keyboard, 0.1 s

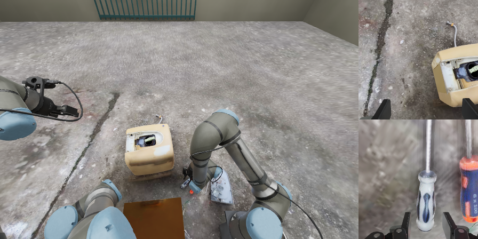R 96 1135 371, -26 93 -25, 70 0 -71, 44. L -480 485 433, 3 89 46, 100 -4 1, 87. Camera 1191, 2 75 66, 100 -3 0

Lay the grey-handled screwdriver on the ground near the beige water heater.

R> a1 f3 s1
